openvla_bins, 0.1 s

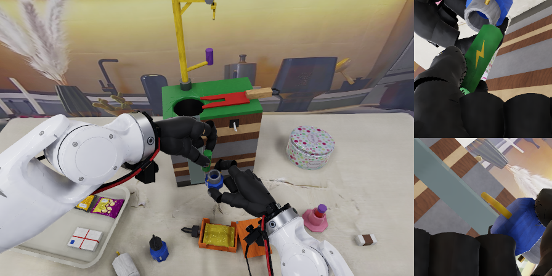R 17 101 584, -97 -4 24, -19 74 -65, 37, tips -36 -120 208, -22 -158 206, -30 -119 117, -5 -123 123, 0 -119 94. L 5 35 521, 75 56 36, 15 -67 73, 14, tips 2 128 216, 3 145 203, -11 112 130, -3 124 111, 16 121 105. Camera 673, -4 -69 -72

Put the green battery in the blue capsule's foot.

128 128 128 128 128 128 0 128 128 128 128 128 128 128 128 128 128 128 128 128 128 128 131 131 129 128 129 129 0 128 128 128 128 128 128 128 128 128 128 128 128 128 128 128
